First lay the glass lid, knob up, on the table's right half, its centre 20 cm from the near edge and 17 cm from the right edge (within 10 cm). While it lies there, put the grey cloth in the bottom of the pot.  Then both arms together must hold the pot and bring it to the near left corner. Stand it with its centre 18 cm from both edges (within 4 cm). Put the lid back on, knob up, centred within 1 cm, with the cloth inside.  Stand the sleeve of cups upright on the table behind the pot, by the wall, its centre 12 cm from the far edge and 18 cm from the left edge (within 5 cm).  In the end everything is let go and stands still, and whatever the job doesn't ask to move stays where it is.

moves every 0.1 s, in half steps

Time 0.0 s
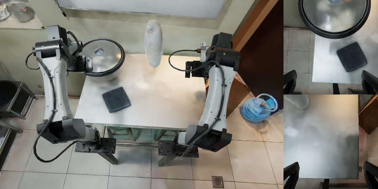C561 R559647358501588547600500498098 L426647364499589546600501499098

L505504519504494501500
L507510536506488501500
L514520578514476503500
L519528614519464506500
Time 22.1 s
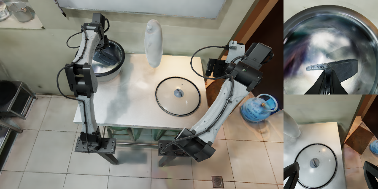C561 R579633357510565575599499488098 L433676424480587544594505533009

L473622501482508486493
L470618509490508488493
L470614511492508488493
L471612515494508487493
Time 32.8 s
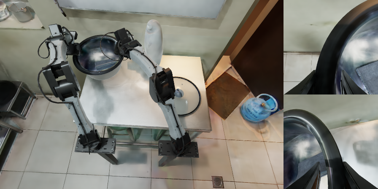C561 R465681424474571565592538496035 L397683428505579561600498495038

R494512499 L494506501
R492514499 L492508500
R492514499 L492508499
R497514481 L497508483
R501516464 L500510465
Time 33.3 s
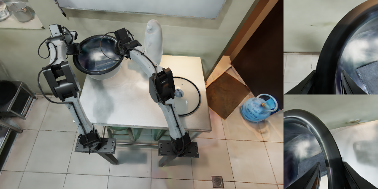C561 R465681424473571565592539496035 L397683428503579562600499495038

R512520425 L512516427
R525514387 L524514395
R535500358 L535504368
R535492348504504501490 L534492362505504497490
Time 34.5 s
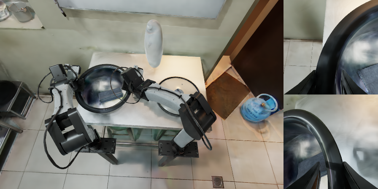C561 R478689369471572563591540497035 L410690372498578563600504498038

R505552483503504496490 L511558496496506489490
R504536491505502497490 L508538501498506489490
R504532491 L508536500494504489490
R504534489 L511540496492504488490
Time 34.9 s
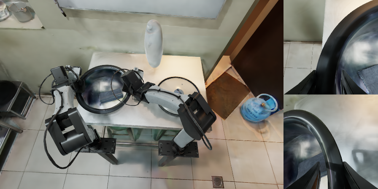C561 R478690369471570565591541496035 L410691373498576565600505497038

R505534487 L511542494490504486490
R505534487 L510542492490504488490
R505534487 L514542492490504488490
R505532485497500495490 L512540490488504488490
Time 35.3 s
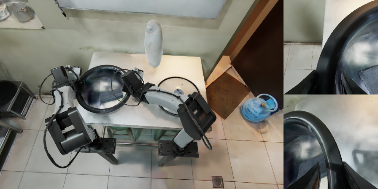C561 R478690370471569566591541496034 L410691373498575566600505496038

R505534485497500495490 L512536488488502488490
R505532485495498495490 L513536486488502488490
R507532485493498493490 L513534484486500487490
R507530485493498493490 L513534484487500485490
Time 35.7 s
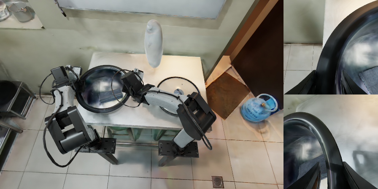C561 R478691370471568568590543496034 L409692374498575566600506495038

R507528485491496492490 L514534482487500485490
R507526485491496492490 L514534482487500485490
R507526485491496492490 L514534482487498485490
R507526485491496492490 L514534480487498485490
R507526487491496492532 L514534480487498485528
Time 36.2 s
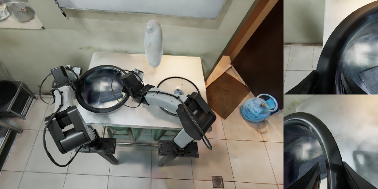C561 R478691369471567568590543496036 L409692374499574567600506495039

R508524487491496492532 L514534480487498485528
R508522487493498493527 L514534480486500487524
R521522498494502491500 L524546468478508490500
R524520504496506491500 L527548462475510491500
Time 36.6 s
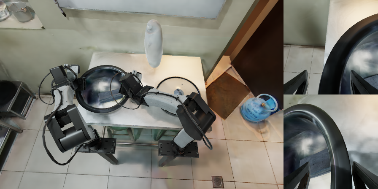C561 R476692367469569566591542499064 L408691377498572570600503500064

R520514504495506493500 L525542462477510494500
R516512503497504495500 L525540462477508494500
R524492504497504495500 L523516464479508494500
R528470505 L518488469481506494500
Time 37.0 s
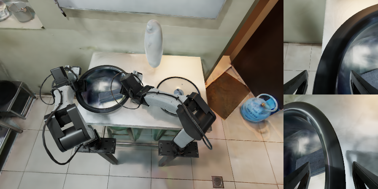C561 R479694367472571564592539497064 L409693374501575566600502497064

R551436501501500496500 L510430478489506494500
R567398498506494499500 L504372491496506497500
R605398495511486494500 L489332504513516496515
R638428490513478486500 L486326501522524494515
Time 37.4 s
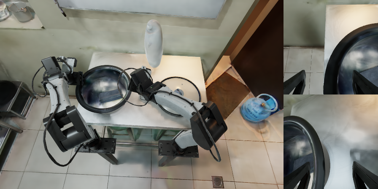C561 R492683368473570566593537498065 L407674377503572570600503493075

R647470477512466478500 L482340499527534489521
R647506463508456471500 L489356504529542485514
R638514459508450469494 L501394504523542484513
R631506462509444471494 L514418501519538485507
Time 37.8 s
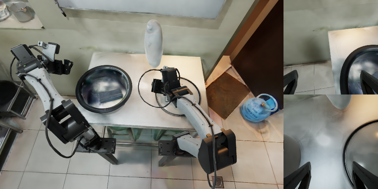C561 R522683365477571566597524508061 L398652380514558580598503480096

R625500463513440474494 L528452493511528486500
R621500464513438474500 L530472489504518489500
R613502462515434474500 L527486487498510489500
R608500466517432477500 L521490488495506493500
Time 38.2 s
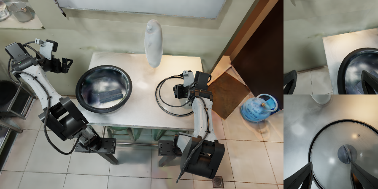C561 R550686360477574563597511523057 L400648381523554581596502472098

R580508485516436481500 L516490489495504493500
R558510507521440484500 L512488490497502495500
R512518523523450488500 L512492492497502495500
R490522533520464494500 L507498493
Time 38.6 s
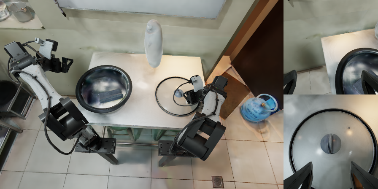C561 R562693358469576557590504543057 L401647380524554581596500471098

R484504532519478497500 L505500495
R489496526516486499500
R488488520514490503500
R486486518513492505500
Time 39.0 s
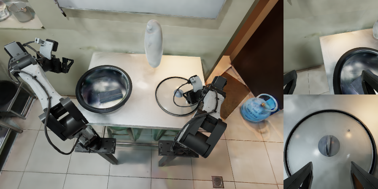C561 R562694360469575558588500547057 L402647379525554580596499471098

R485488515511492504500
R487488516509494506500
R488490512507494503500
R492494509506496503500
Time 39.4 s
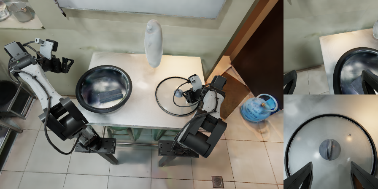C561 R561693361466572560587500549057 L402647379525555580596498471098

R495496505
hold
hold
hold
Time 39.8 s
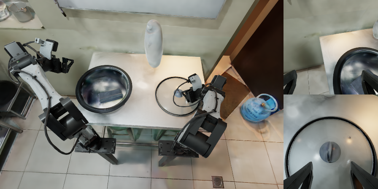C561 R561693362465571561587499550057 L402647379525555580596498471098

hold
R495518505498504502500
R491536515498508502500
R485558524498514500500
R489568535498522498500
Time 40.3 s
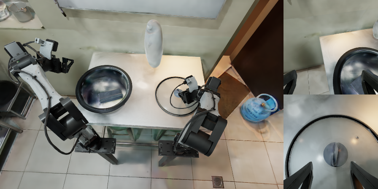C561 R556700363463571560586503550057 L402647379525555580596498471098

R498564544501524494500
R508554552503526493500
R516536554506522491500
R519524550508520491500
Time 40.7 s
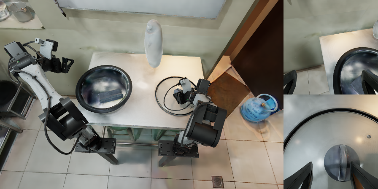C561 R552709368466571561589503546057 L402647379525555580596498471098

R522514537506516491460
R519510518501514492460
R514510503497510495462
R511516494493510497482
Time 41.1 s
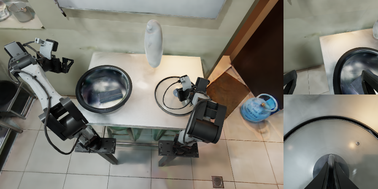C561 R553708373469569566590499543008 L402647379525555580596498471098

R510518492491508496492
R510518490491508496493
R510516490491508496493
R510518490491508496493
R510494490491508496493
R510470490491508496493
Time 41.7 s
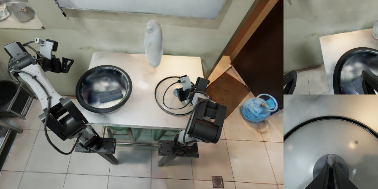C561 R553708372469569566590499543008 L402647379525555580596498471098

R510426492491508496493
R511380494493508497493
R512342502498506498493
R510312514509504498493
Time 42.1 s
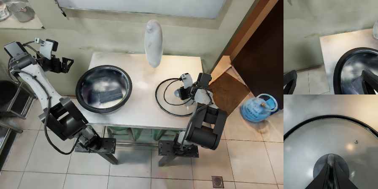C561 R554700369470577557591505541008 L402647379525554580596499471098

R508292522517502495493
R506290520521502496493
R502316511519502497493
R500342502516500499493
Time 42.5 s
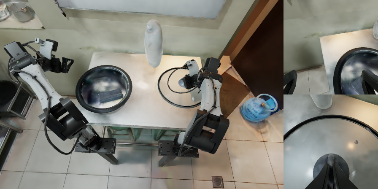C561 R555678372472576559591503540008 L402647379525554580596499471098

R496384497514500499493
R498412500516500499493
R499428504519500497493
R502428511521500496493
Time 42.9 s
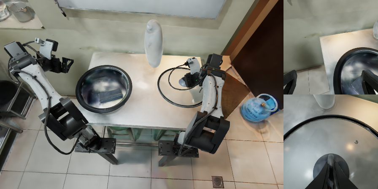C561 R554675370470578555591507540008 L402647379525554580596499471098

R503424517525500495493
R505422519527500495493
R505426519525500495493
R503438515523500496493
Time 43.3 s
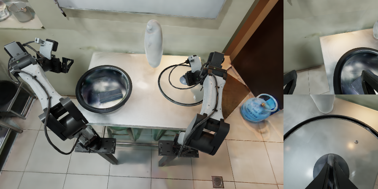C561 R555669371472575560592502540008 L402647379525554580596499471098

R500458510516500499493
R499484508508500501493
R498496510
R500500510
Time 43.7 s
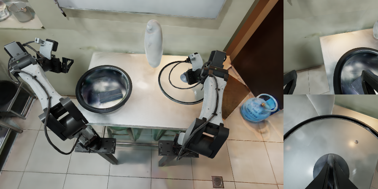C561 R554665371472573562592501540008 L402647379525554580596499471098

R502500511
R502500509
R502500509
R503502507
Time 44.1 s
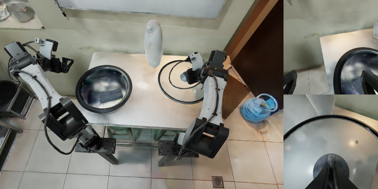C561 R554665371472572563591500540008 L402647379525554580596499471098

R501504504
R501504504
R502506502
R480504500498498500493
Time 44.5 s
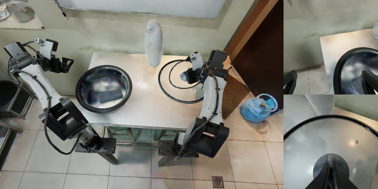C561 R554665372472572564592500540008 L402647379525554580596499471098

R460502498
R418500495500494498493
R386500489498492498493
R365500483499494496493
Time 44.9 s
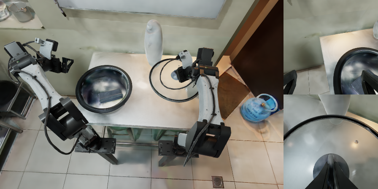C561 R539664373465571561587501549008 L402647379525554580596499471098

R362502478499498496493
R367506483499504494493
R376506489501508494493
R382504498503510493493
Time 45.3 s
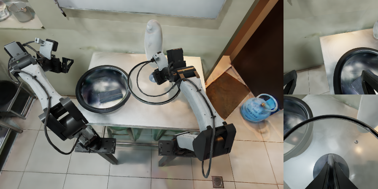C561 R510663368456572554580503560008 L402647379525554580596499471098

R382504508505512493493
R378502520506514491493
R375486527511514494493
R372472531517512497493
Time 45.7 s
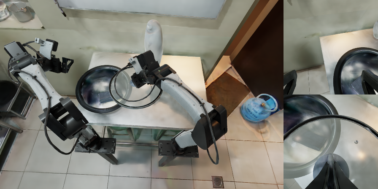C561 R485667364455576546575505566008 L402647379525554580596499471098

R370464532521512498493
R366468530519510497493
R367472528519510497493
R375476527517510497493
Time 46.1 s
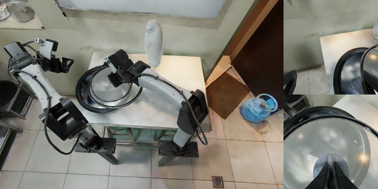C561 R458665364451575544571505571008 L402647379525554580596499471098

R385478525517510497493
R424488526515512495493
R459498523516514493493
R500502522514516490493
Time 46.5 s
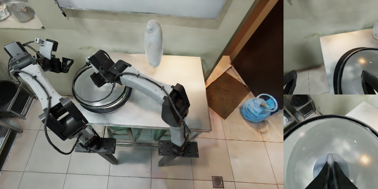C561 R441666364447574543568506573008 L402647379525554580596499471098

R517496528514518490493
R521488528516518493493
R521484526516518493493
R519486526516516493493
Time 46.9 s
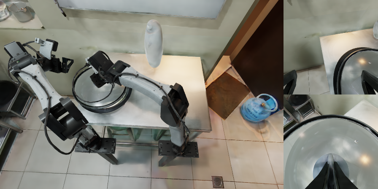C561 R441667364449574543569505573008 L402647379525554580596499471098

R519486526516516493493
R518486524514514492493
R517486519513512494493
R513490515509510496493
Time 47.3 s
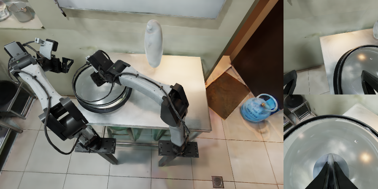C561 R442665366451573548571501570008 L402647379525554580596499471098

R513498508507508495493
R509498506505506497493
R506500501
hold
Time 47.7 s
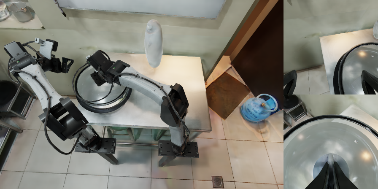C561 R443665368454572552573498568008 L402647379525554580596499471098

hold
hold
hold
R503520494
R506538491
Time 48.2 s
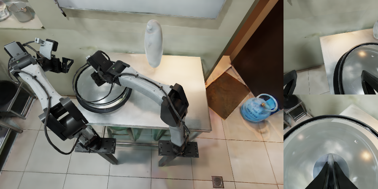C561 R443667367455573552574498568008 L402647379525554580596499471098

R506554491
R504548491
R498522498504498509493
R493508503506498511493
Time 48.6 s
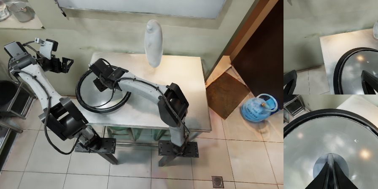C561 R444677366456574550574497568008 L402647379525554580596499471098

R500502500505498507493
R503498496
R505496495
R507496495
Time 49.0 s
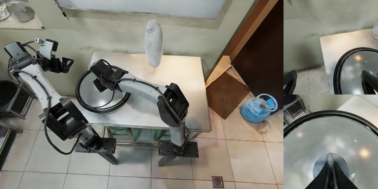C561 R443678367455573551574498567008 L402647379525554580596499471098

R507494495
R505494493
R505494495
R503494494
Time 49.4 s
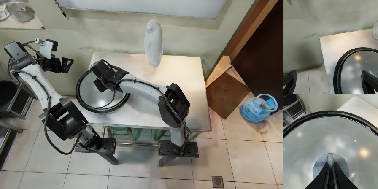C561 R444677367455572552574498567008 L402647379525554580596499471098

R503496496
R503496496
R503498496
hold
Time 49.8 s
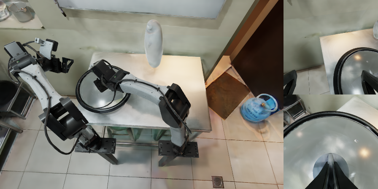C561 R444677366454572552574498568008 L402647379525554580596499471098

hold
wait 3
R500504498
R500508498
R500508498498500500522
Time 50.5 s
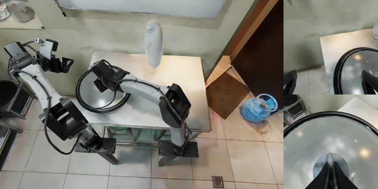C561 R444677366454572552573498568010 L402647379525554580596499471098

R502508500498500500522
R502510498498500500517
R503538496494500491500
R503568494489500484500
